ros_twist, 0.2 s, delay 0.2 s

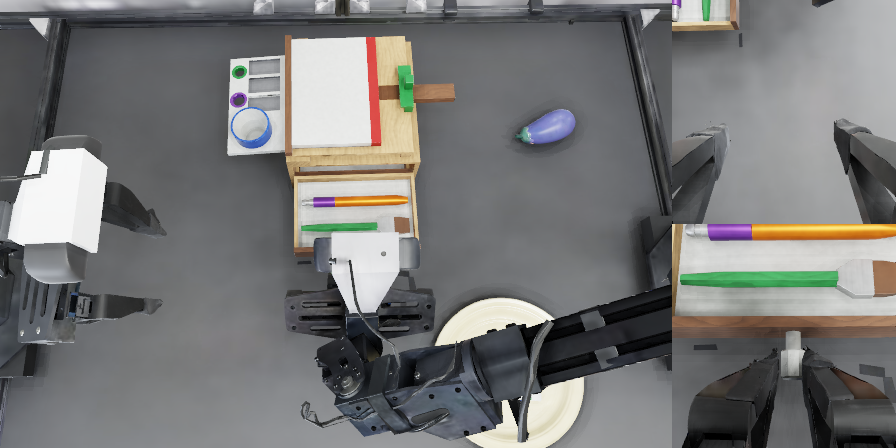R 24 -10 66, 70 0 -71, -1 -100 0, 12. L -3 179 206, 0 -58 -82, -100 0 0, 59. Camera -116 8 679, 30 1 -95, -1 -100 -1

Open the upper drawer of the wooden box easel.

right_twist: {linear: {x: -0.005, y: -0.005, z: 0.000}, angular: {x: 0.00, y: 0.00, z: 0.00}}
right_gripper: {position: 0.000}
left_twist: {linear: {x: 0.000, y: 0.000, z: 0.000}, angular: {x: 0.00, y: 0.00, z: 0.00}}
left_gripper: {position: 0.059}
